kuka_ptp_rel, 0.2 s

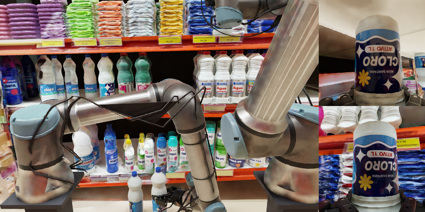R joints 100 -120 125 -173 -111 5, 431 -237 1028, 96 -20 -19, 20 98 0, 72. L joints 14 -7 82 -96 -41 -164, 422 52 164, 59 78 -23, -80 60 1, 72. Camera -562 -4 861, 97 4 -24, 3 -100 -3

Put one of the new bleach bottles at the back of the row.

R: GRIP(32.9)
L: PTP_REL {A1 -1.20, A2 -9.50, A3 10.40, A4 -8.63, A5 2.15, A6 8.06}
L: GRIP(32.2)
